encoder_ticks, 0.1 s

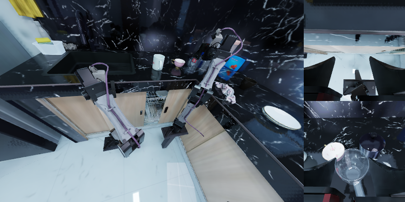R joints -46 95 132 -48 -49 -6, 353 -414 137, 99 6 -12, 6 -100 -3, 80. L joints 33 46 74 -66 26 19, 193 280 -69, 83 2 -56, 2 -100 1, 87. Camera -260 122 335, 65 -23 -72, -22 -97 11
1522,3127,3548,1505,1489,1980,80,2424,2575,2886,1297,2345,2265,87

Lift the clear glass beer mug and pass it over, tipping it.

1478,3066,3487,1664,1458,2183,39,2424,2575,2886,1297,2345,2265,87
